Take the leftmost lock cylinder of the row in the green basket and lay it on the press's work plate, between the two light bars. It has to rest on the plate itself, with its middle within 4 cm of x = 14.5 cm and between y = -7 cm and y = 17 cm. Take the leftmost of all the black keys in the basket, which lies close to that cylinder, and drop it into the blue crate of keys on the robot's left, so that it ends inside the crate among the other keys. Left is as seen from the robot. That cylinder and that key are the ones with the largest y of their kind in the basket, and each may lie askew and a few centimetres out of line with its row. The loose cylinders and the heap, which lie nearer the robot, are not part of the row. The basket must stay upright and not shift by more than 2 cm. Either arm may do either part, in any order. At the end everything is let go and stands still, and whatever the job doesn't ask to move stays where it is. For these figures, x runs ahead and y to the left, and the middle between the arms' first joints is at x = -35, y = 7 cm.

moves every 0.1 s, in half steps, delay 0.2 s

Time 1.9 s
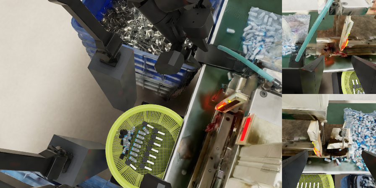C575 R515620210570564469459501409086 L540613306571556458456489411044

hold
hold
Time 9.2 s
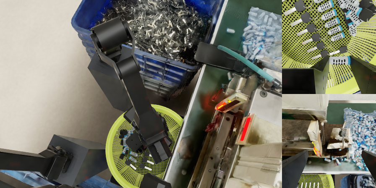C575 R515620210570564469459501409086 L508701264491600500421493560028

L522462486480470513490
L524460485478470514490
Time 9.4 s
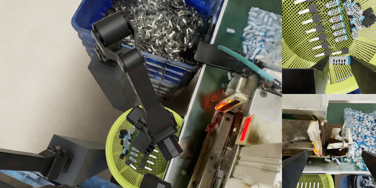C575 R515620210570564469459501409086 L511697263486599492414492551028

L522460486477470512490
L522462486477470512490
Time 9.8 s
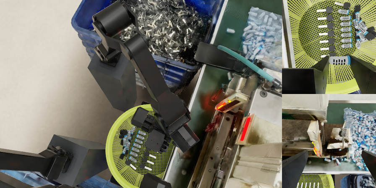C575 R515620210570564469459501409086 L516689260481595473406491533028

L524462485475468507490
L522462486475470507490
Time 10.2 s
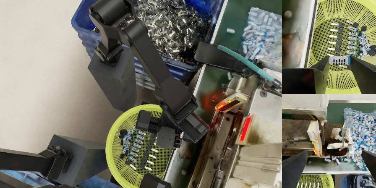C575 R515620210570564469459501409086 L522681257485588454401490513028

L524460485475468502490
L524462485475468502490
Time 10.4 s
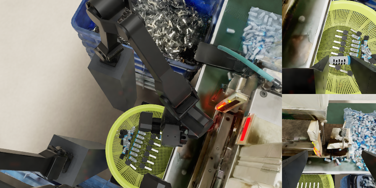C575 R515621210570564469459501409086 L524677256490583446401490504028

L525462487474470500490
L525462487474470496490
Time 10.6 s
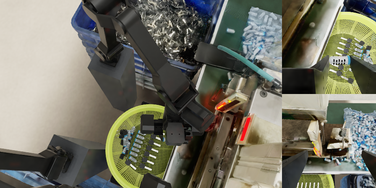C575 R515621210570564469459501409086 L527673254496578438401489493028

L525460487474470496490
L525460487476468495490
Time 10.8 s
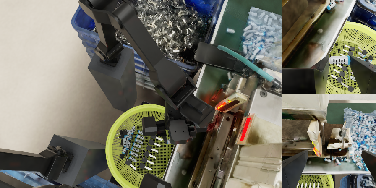C575 R515621210570564469459501409086 L530669253504572431402489484028

L527460486475470493490
L529460485475470493490
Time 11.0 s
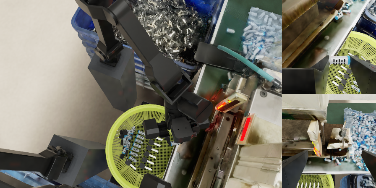C575 R515621210570564469459501409086 L533664252513566426404489474028

L536462482476470491490
L541462478476468491490
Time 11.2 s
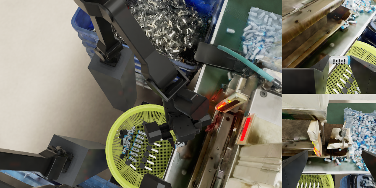C575 R515621210570564469459501409086 L537660251523559423407490464028

L545460474477468488490
L547460473477468488490
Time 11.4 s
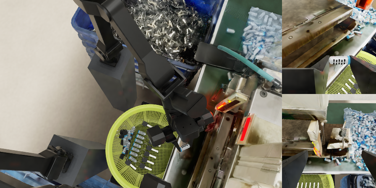C575 R515621210570564469459501409086 L541656249533552421411490456028

L549462472478470485490
L551462471480470485490
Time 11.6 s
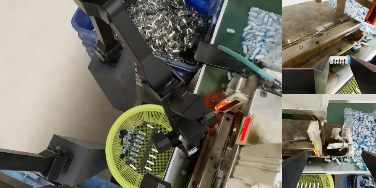C575 R515621210570564469459501409086 L545652247544545422416490447028

L530476483489482490490
L511492495497494497490
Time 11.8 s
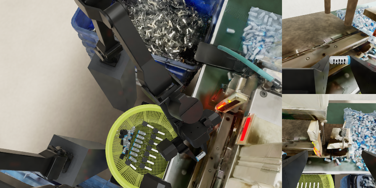C575 R515621210570564469459501409086 L551648245554536424421491439028

hold
hold
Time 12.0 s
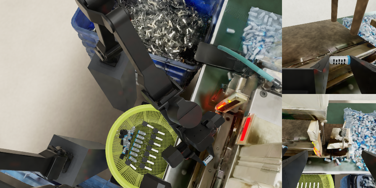C575 R515621210570564469459501409086 L552647244557534426423491437028

hold
hold
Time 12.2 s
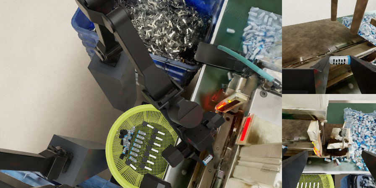C575 R515621210570564469459501409086 L552647244557535426423491437028

L505500491
L523506473503498503490
L542514451506498504490
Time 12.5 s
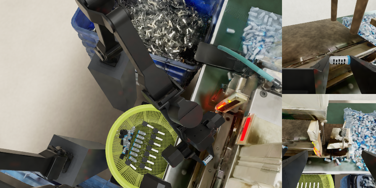C575 R515621210570564469459501409086 L552647244557535426423491437028

L551520441507500506490
L546524445507500506490
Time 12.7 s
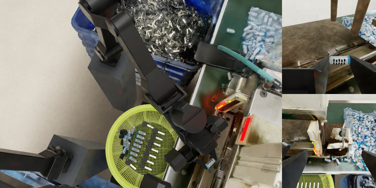C575 R515621210570564469459501409086 L556649239557537427423491436028

L532518462504500505490
L515510485
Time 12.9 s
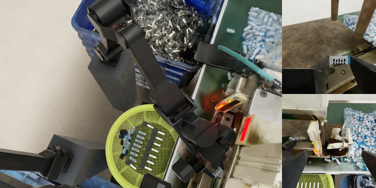C575 R515621210570564469459501409086 L561651233556540428424491436028

L503504497
hold
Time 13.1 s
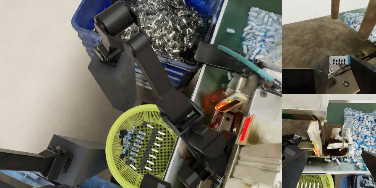C575 R515621210570564469459501409086 L563653231556541428424491436028

hold
hold
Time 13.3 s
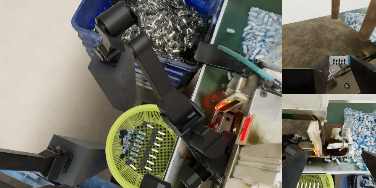C575 R515621210570564469459501409086 L563653231556541428424491436028

L502504499
L501506497
L503508497
L502508499
